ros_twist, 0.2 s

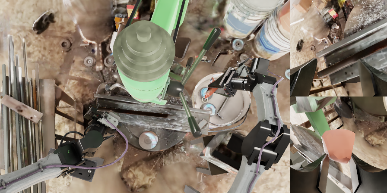R 495 -185 21, 16 65 -75, -23 -71 -67, 36. L 246 224 100, 94 -6 -32, -19 -90 -39, 75. Camera 119 24 965, 25 8 -96, 29 -96 0

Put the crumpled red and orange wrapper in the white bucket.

right_twist: {linear: {x: 0.053, y: -0.026, z: -0.129}, angular: {x: -0.31, y: -0.19, z: -0.02}}
right_gripper: {position: 0.030}
left_twist: {linear: {x: 0.008, y: 0.092, z: -0.003}, angular: {x: -0.16, y: 0.13, z: 0.38}}
left_gripper: {position: 0.076}
